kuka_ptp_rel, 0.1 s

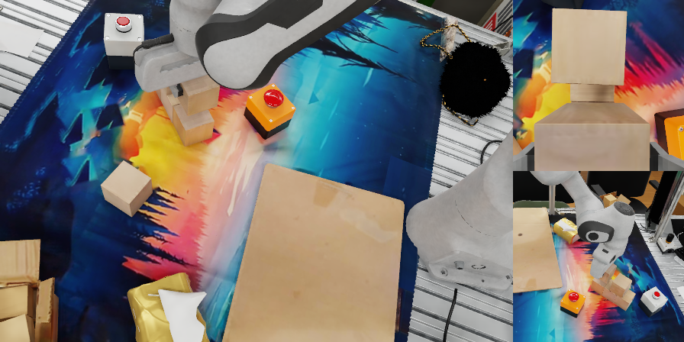R joints -1 15 -1 -131 1 145 84, 528 -22 138, -2 1 -100, -67 -74 0, 58. Camera 372 437 737, 1 -49 -87, -93 -32 17

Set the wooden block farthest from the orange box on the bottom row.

PTP_REL {A1 -0.03, A2 0.45, A3 -0.03, A4 0.13, A5 0.02, A6 0.24, A7 -0.08}
GRIP(17.3)
